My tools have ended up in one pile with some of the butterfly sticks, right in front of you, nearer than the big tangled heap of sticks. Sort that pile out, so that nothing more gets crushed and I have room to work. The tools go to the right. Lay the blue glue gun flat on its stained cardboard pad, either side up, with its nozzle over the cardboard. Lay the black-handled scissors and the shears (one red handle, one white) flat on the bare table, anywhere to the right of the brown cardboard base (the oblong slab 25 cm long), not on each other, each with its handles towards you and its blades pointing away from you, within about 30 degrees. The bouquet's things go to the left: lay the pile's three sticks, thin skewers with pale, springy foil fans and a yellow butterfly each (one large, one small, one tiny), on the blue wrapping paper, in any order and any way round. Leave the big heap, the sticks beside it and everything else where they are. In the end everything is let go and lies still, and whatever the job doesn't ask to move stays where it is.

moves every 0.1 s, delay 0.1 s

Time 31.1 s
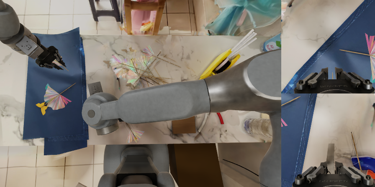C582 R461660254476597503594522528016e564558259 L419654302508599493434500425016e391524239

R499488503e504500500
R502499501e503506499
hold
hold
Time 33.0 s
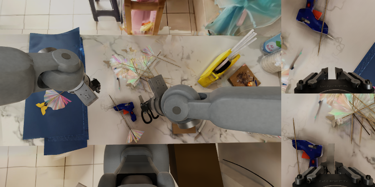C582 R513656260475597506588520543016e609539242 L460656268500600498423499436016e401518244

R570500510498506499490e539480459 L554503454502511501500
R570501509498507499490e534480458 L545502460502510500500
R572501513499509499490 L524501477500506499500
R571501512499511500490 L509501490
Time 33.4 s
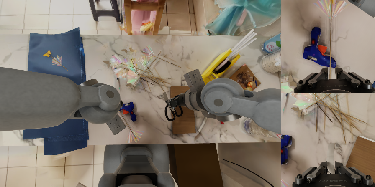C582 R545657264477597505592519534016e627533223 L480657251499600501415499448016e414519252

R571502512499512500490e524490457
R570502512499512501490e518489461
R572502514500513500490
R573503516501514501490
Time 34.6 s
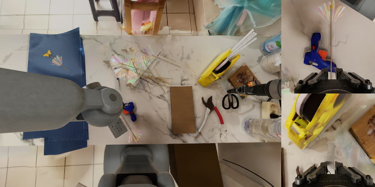C582 R622669276479597511597522493016e637530204 L480657251499600501415500448016e417518253

R504528498
R503515499 Le506495501
R500505503e492496515 Le506495501
R499501503e492494513
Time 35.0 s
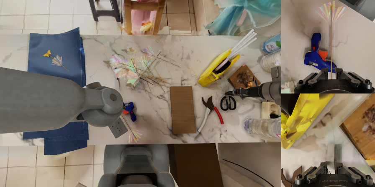C582 R623677275479597510597522493016e634532212 L481657251499600501415500448016e417518253

R502499500
R501499501
hold
hold
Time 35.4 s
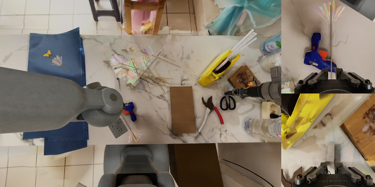C582 R623677275479597510597521493016e632531214 L481657251499600501415500448016e419518253

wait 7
R500500501500500500514 L508507488
R500500501500500500514 L515515475
R502492500500500500512 L521525462
R503484499e494482504 L522531461
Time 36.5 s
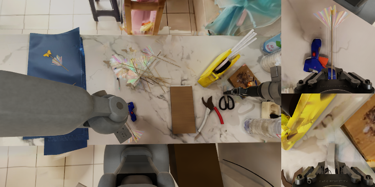C582 R623676275479597509597521494029e632528214 L485663244499600502415500447016e423523256

R502467499e494469497 L514531474
R502455498 L506528488
R499453501 L500522501
R499459501e493468490 L499517500
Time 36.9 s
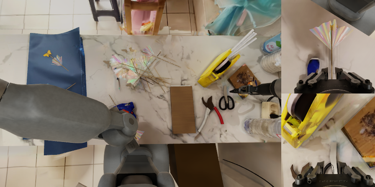C582 R623662275479597509597522493029e631519212 L489673237499600501415500448016e429533260

R499478499e492479499 L500508501
R501493499 L500503500e505499501
R500501497 Le504497500
hold
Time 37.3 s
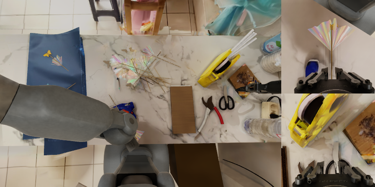C582 R623654275479597510597522493029e629512210 L489676237499600501415500448016e431536260

hold
hold
L500500501500501500484
L500500500500501500484
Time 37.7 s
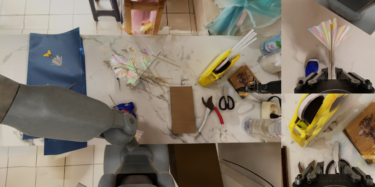C582 R623654275479597510597522493029e629512210 L489676237499600501415500448012e431535260

L500492500500500500492
L500484500
L501469500
L501459499
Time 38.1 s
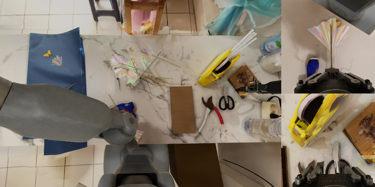C582 R623654275479597510597522493029e629512210 L489672237499600500414499448002e430531259

L502454499
L501455498
L501474499
L501492499
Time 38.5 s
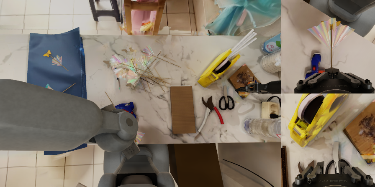C582 R623654275479597510597521493029e629512210 L489655238499600501415499448002e426519256

L500499497e503497500
hold
hold
hold
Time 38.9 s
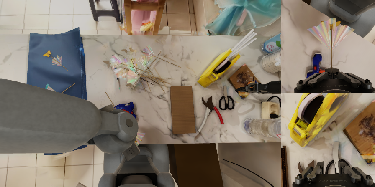C582 R623654275479597510597521493029e629512210 L489654237499600501415500448002e425517255

hold
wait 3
R482501495500497499530 L481501507499501500499
R464502491500493498530 L463503514498502499498
R443500486500490498521e481479516 L444503521498501499499
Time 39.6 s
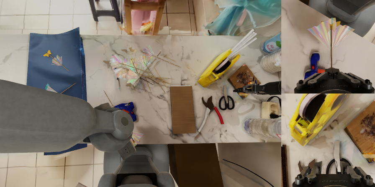C582 R617655273481598508598520497054e627510211 L482655240500600499413500450002e419514251

R435499484501489497506e476477521 L436503521497502499498
R433500477500487497500 L432503522497501499498
R432501476501488498500 L433503525497499499498
R431500479502489498500 L433502525497498499499
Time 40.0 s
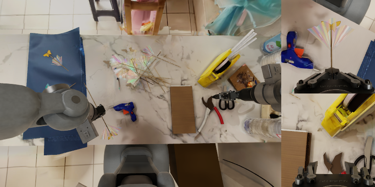C582 R595655268484598508598515510060e621505217 L460656247503600494411500453002e402510241

R431500477502489498500 L432502527498498499498
R431501477502489498500 L431503526498498499498e462507468
R431501476502489498500 L431504527498497499498e466511471
R431501477503489498500e480511528 L434513526499496500498
